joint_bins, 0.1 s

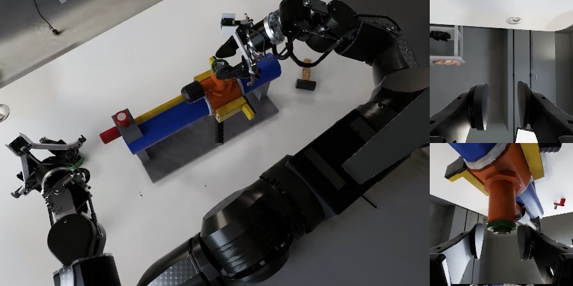R joints 49 41 -45 115 67 0 -65, 334 -48 273, 44 64 -63, -82 57 0, 51. L joints -17 -65 21 96 -63 25 26, 398 382 246, 89 18 -42, -20 98 0, 32. Camera -6 206 852, 30 -21 -93, -58 -82 0

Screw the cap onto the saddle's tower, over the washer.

128 137 133 134 134 127 125 156 127 134 131 120 130 126 126 220
